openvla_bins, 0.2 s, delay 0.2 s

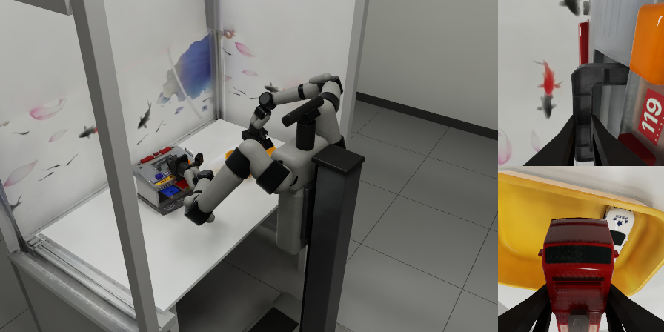R 17 -86 2132, -10 68 72, -79 38 -48, 42. L -331 -21 1963, -72 -34 61, 5 85 53, 13. Base. Camera 1264, 0 -83 -56

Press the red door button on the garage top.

118 135 113 135 109 111 76 129 129 129 128 128 128 80 128 128 128
